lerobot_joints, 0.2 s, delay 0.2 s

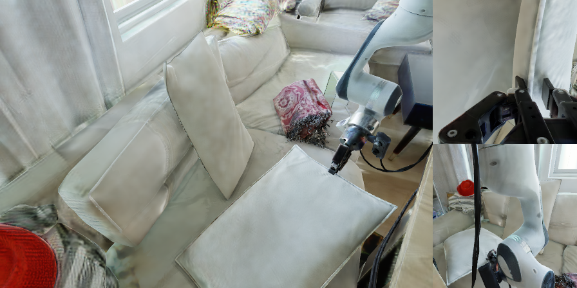R joints -40 68 -1 -107 53 116 -85, 356 -102 161, 6 86 -50, 8 50 86, 22. Camera 278 544 845, 48 -54 -69, -78 -62 -5
{"j1.pos": -39.7, "j2.pos": 68.1, "j3.pos": -1.5, "j4.pos": -106.7, "j5.pos": 53.2, "j6.pos": 115.6, "j7.pos": -84.7, "grip.pos": 26}

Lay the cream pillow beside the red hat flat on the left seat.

{"j1.pos": -40.8, "j2.pos": 80.8, "j3.pos": -1.7, "j4.pos": -91.6, "j5.pos": 50.9, "j6.pos": 111.8, "j7.pos": -83.2, "grip.pos": 0}
